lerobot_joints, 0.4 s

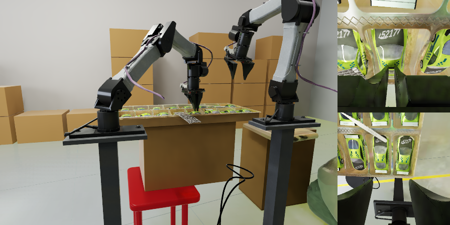R joints 4 81 74 -63 -1 5, 276 -285 170, 33 5 -94, 0 -100 -5, 61. L joints -51 141 123 -72 0 -52, 263 -64 27, 0 -1 -100, 2 -100 1, 9. Camera -625 269 181, 96 -22 -18, -23 -97 0
{"right_j1.pos": 4.1, "right_j2.pos": 81.0, "right_j3.pos": 73.8, "right_j4.pos": -63.2, "right_j5.pos": -1.2, "right_j6.pos": 4.6, "right_grip.pos": 70, "left_j1.pos": -51.2, "left_j2.pos": 140.9, "left_j3.pos": 123.4, "left_j4.pos": -72.1, "left_j5.pos": 0.3, "left_j6.pos": -52.1, "left_grip.pos": 11}

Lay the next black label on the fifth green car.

{"right_j1.pos": 4.1, "right_j2.pos": 81.0, "right_j3.pos": 73.8, "right_j4.pos": -63.2, "right_j5.pos": -1.2, "right_j6.pos": 4.6, "right_grip.pos": 70, "left_j1.pos": -51.3, "left_j2.pos": 141.6, "left_j3.pos": 124.0, "left_j4.pos": -72.7, "left_j5.pos": -0.2, "left_j6.pos": -52.2, "left_grip.pos": 7}
